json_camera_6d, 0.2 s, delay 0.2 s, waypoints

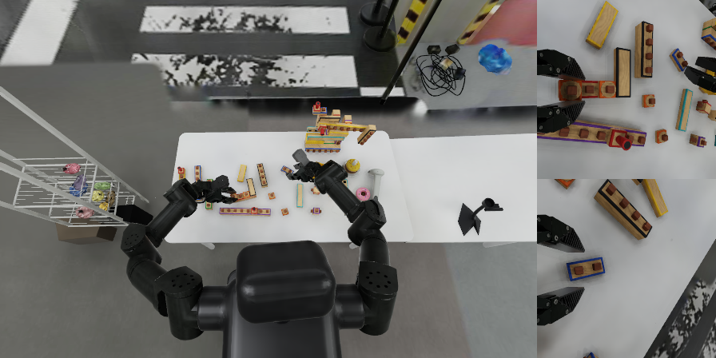R 121 -42 1405, -42 -8 91, 70 -67 26, 52. L -171 86 1338, 58 16 80, 24 90 -36, 30. Camera 1337, -1 -37 -93
{"right": {"position": [0.121, -0.042, 1.405], "rotation": [-0.584, -0.738, -0.337, 0.696, -0.669, 0.259], "gripper": 0.052}, "left": {"position": [-0.171, 0.086, 1.338], "rotation": [0.779, -0.397, -0.486, 0.238, 0.903, -0.358], "gripper": 0.030}}

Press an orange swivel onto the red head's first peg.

{"right": {"position": [0.122, -0.042, 1.405], "rotation": [-0.581, -0.742, -0.334, 0.702, -0.665, 0.255], "gripper": 0.051}, "left": {"position": [-0.171, 0.085, 1.342], "rotation": [0.777, -0.407, -0.480, 0.251, 0.900, -0.356], "gripper": 0.000}}
